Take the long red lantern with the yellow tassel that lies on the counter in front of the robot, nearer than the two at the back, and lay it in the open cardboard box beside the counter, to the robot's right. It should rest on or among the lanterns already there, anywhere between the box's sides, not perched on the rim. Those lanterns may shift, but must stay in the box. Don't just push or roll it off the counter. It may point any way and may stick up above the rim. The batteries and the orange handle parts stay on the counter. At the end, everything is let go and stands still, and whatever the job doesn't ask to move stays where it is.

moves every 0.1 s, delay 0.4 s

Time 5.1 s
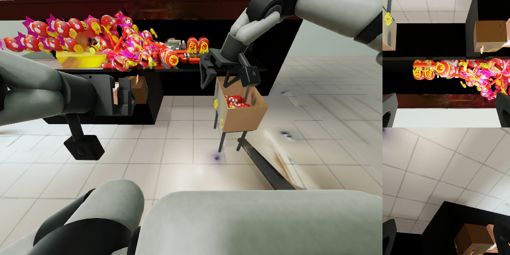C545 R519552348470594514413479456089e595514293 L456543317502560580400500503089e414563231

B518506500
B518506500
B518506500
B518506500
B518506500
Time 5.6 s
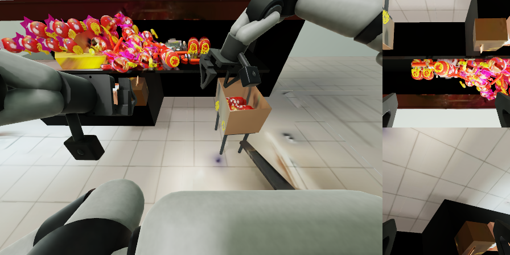C545 R519552348470594514413479456089e595514293 L456543317502560580400500503089e414563231

B518507500
B518507500
B518507500
B518506500
B517506500
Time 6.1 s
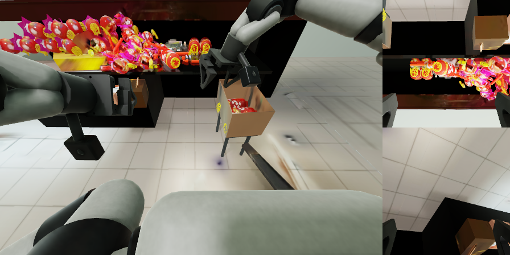C545 R519552348470594514413479456089e595514293 L456543317502560580400500503089e414563231

B517506500
B517506500
B518507500
B518507500
B518507500
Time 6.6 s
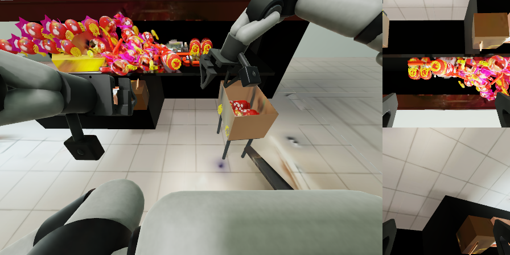C545 R519552348470594514413479456089e595514293 L456543317502560580400500503089e414563231

B518506500
B518506500
B518506500
B518506500
B518507500
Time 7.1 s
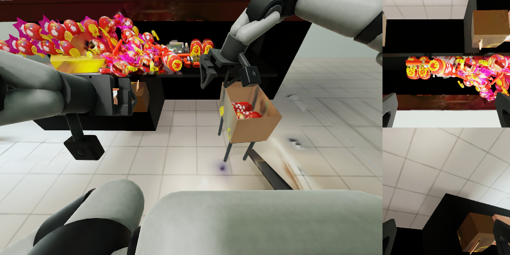C545 R519552348470594514413479456089e595514293 L456543317502560580400500503089e414563231

B518507500
B517507500
B517506500
B517506500
B518506500
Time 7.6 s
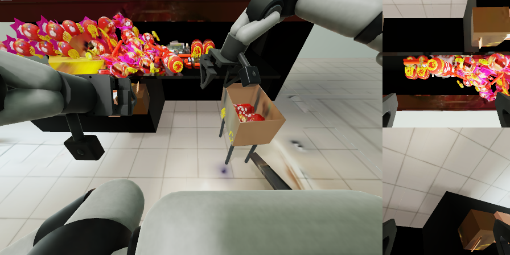C545 R519552348470594514413479456089e595514293 L456543317502560580400500503089e414563231

B518506500
B518506500
B518507500
B518507500
B518507500
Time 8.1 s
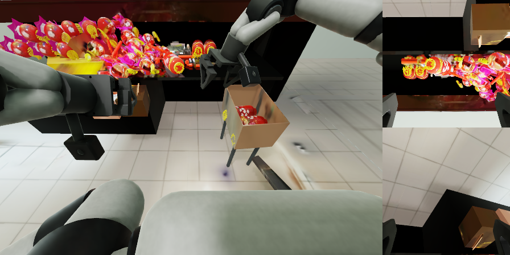C545 R519552348470594514413479456089e595514293 L456543317502560580400500503089e414563231

B518506500
B518506500
B518506500
B517506500
B517507500
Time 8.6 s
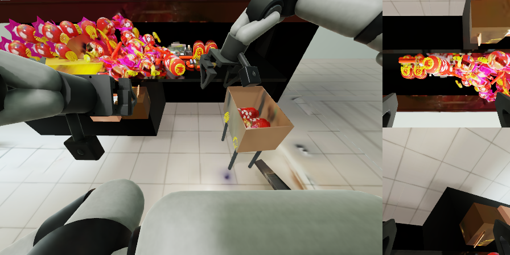C545 R519552348470594514413479456089e595514293 L456543317502560580400500503089e414563231

B517507500
B518507500
B518506500
B518506500
B518506500
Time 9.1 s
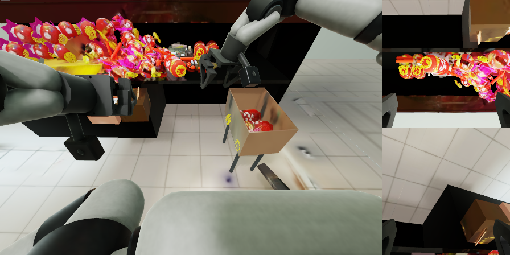C545 R519552348470594514413479456089e595514293 L456543317502560580400500503089e414563231

B518506500
B518507500
B518507500
B518507500
B518506500
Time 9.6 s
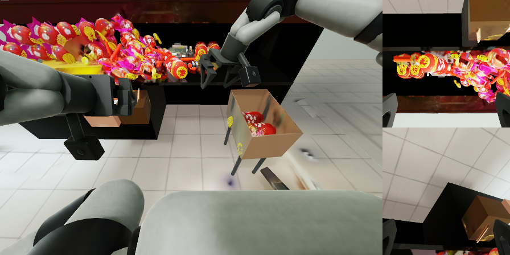C545 R519552348470594514413479456089e595514293 L456543317502560580400500503089e414563231

B518506500
B518506500
B517506500
B517507500
B517507500
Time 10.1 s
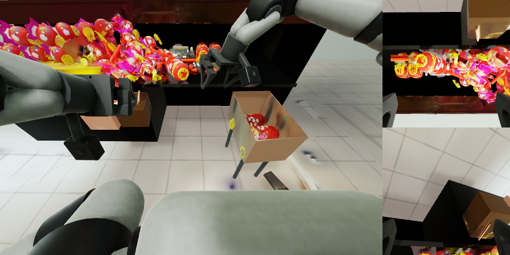C545 R519552348470594514413479456089e595514293 L456543317502560580400500503089e414563231

B518507500
B518506500
B518506500
B518506500
B518506500
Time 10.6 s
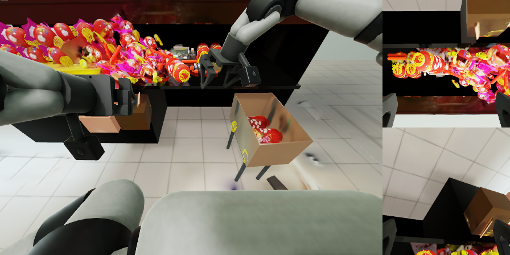C545 R519552348470594514413479456089e595514293 L456543317502560580400500503089e414563231

B518506500
B518507500
B518507500
B518507500
B518506500
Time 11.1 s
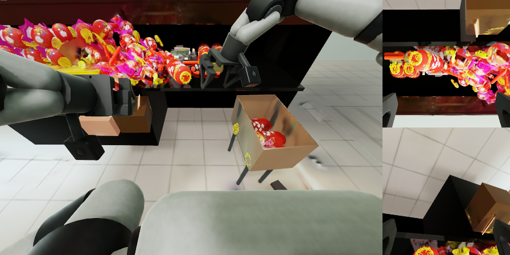C545 R519552348470594514413479456089e595514293 L456543317502560580400500503089e414563231

B518506500
B518506500
B517506500
B517507500
B517507500
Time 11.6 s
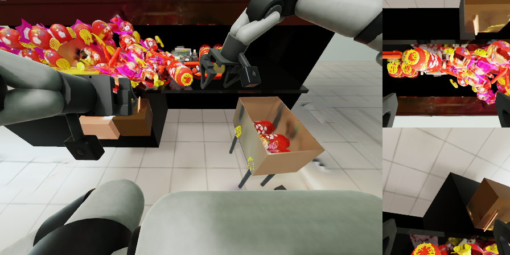C545 R519552348470594514413479456089e595514293 L456543317502560580400500503089e414563231

B518507500
B518506500
B518506500
B518506500
B518506500
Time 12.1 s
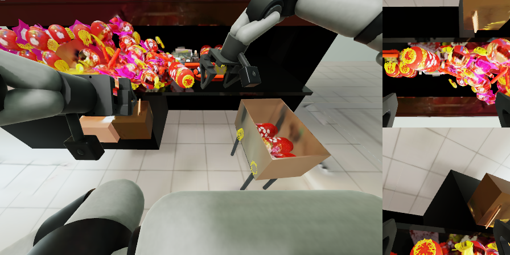C545 R519552348470594514413479456089e595514293 L456543317502560580400500503089e414563231

B518507500
B518507500
B518507500
B518506500
B518506500
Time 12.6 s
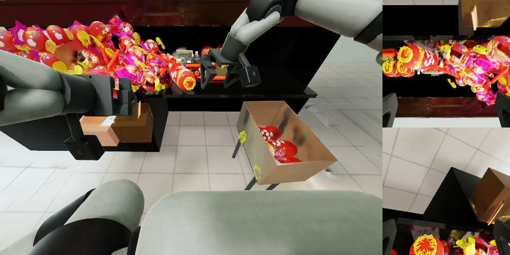C545 R519552348470594514413479456089e595514293 L456543317502560580400500503089e414563231

B518506500
B517506500
B517507500
B517507500
B518507500
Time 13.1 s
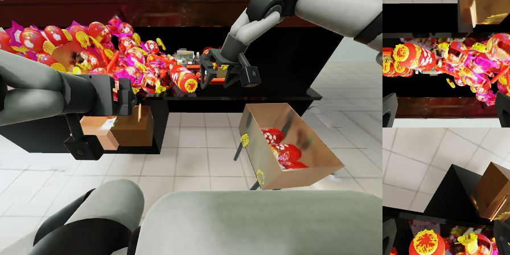C545 R519552348470594514413479456089e595514293 L456543317502560580400500503089e414563231

B518506500
B518506500
B518506500
B518506500
B518507500
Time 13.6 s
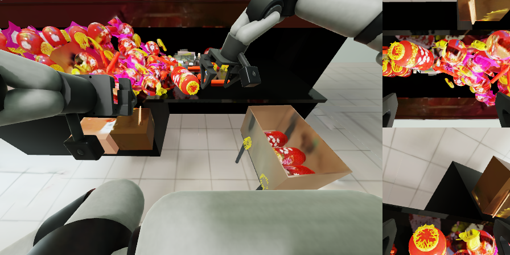C545 R519552348470594514413479456089e595514293 L456543317502560580400500503089e414563231

B518507500
B518507500
B518506500
B517506500
B517506500
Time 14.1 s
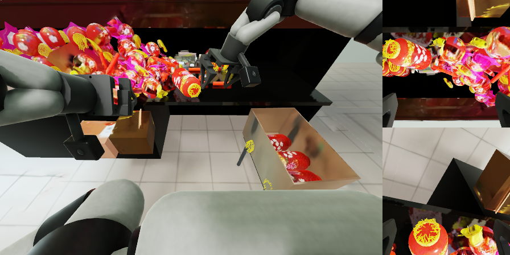C545 R519552348470594514413479456089e595514293 L456543317502560580400500503089e414563231

B517506500
B518506500
B518507500
B518507500
B518507500
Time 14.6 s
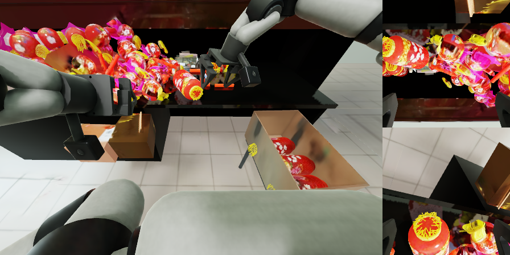C545 R519552348470594514413479456089e595514293 L456543317502560580400500503089e414563231

B518506500
B518506500
B518506500
B518506500
B518507500
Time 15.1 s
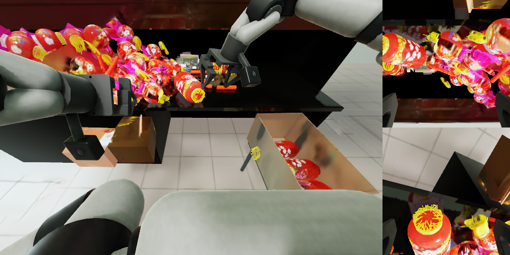C545 R519552348470594514413479456089e595514293 L456543317502560580400500503089e414563231

B518507500
B517507500
B517506500
B517506500
B518506500
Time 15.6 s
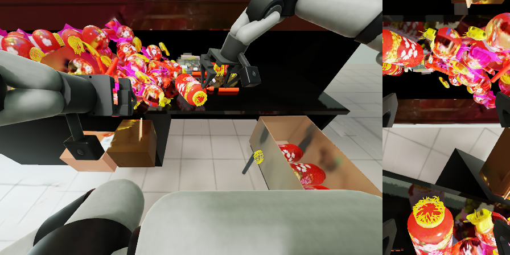C545 R519552348470594514413479456089e595514293 L456543317502560580400500503089e414563231

B518506500
B518507500
B518507500
B518507500
B518506500
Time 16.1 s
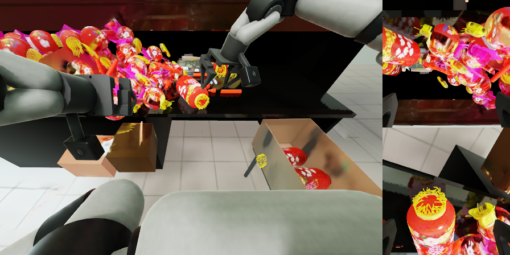C545 R519552348470594514413479456089e595514293 L456543317502560580400500503089e414563231

B518506500
B518506500
B518506500
B518506500
B518507500
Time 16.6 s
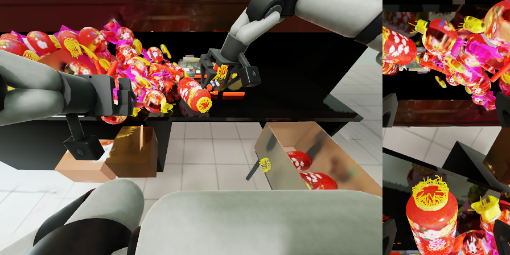C545 R519552348470594514413479456089e595514293 L456543317502560580400500503089e414563231

B517507500
B517507500
B517506500
B518506500
B518506500
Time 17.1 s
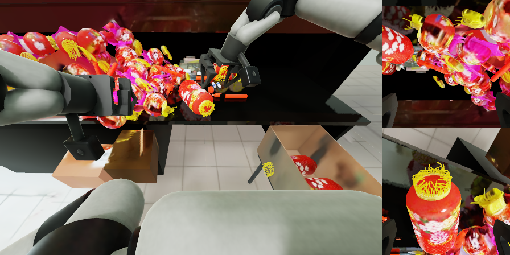C545 R519552348470594514413479456089e595514293 L456543317502560580400500503089e414563231

B518506500
B518507500
B518507500
B518507500
B518506500
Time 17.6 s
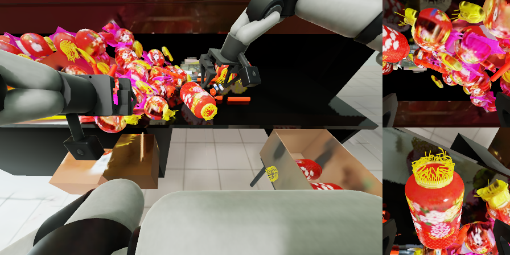C545 R519552348470594514413479456089e595514293 L456543317502560580400500503089e414563231

B513505500
B508503500
hold
hold
hold
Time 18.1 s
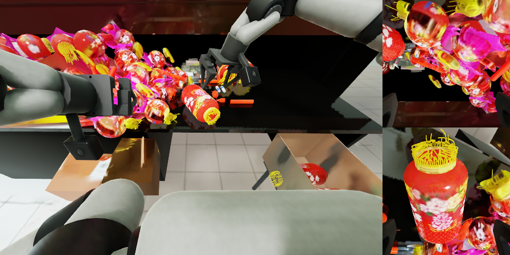C545 R519552348470594514413479456089e595514292 L456543317502560580400500503089e414563231

hold
R500501503
R499502506
R497505513
R495507517
R493509520
R492511520501500499500
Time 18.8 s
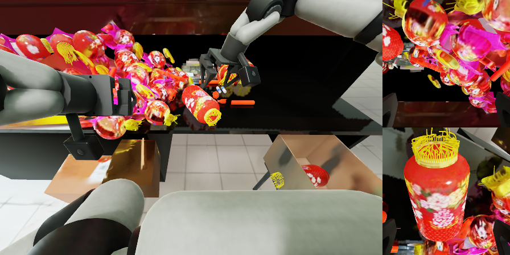C545 R519552348470594514413479456089e594514293 L456543317502560580400500503089e414563231

R492512516
R493513511
R494512507
R495511504
R497508503
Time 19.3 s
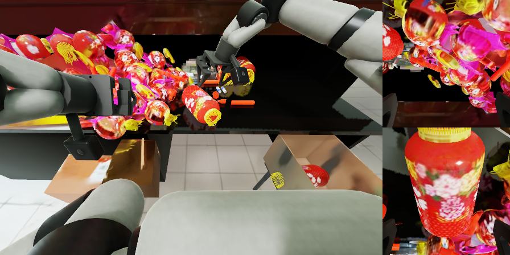C545 R516556358471594515412480457089e589518299 L456543317502560580400500503089e414563231

R498505502
R499502501
hold
hold
hold
